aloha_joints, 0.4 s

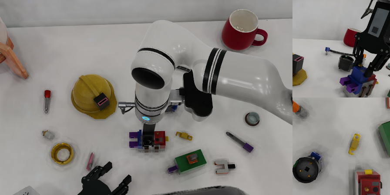R joints 77 111 -135 -54 69 77 157, 335 -7 76, 1 6 -100, -99 10 -1, 28. L joints 21 -111 123 68 -137 -42 124, 256 69 58, 62 -71 -34, -66 -70 26, 52. Camera 98 21 775, 43 -5 -90, -12 -99 0
[0.362, -1.935, 2.145, 1.195, -2.390, -0.728, 2.171, 0.83, 1.351, 1.929, -2.350, -0.942, 1.205, 1.346, 2.747, 0.45]

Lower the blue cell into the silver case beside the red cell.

[0.362, -1.935, 2.145, 1.195, -2.390, -0.728, 2.171, 0.84, 1.354, 1.949, -2.383, -0.894, 1.221, 1.305, 2.731, 0.27]
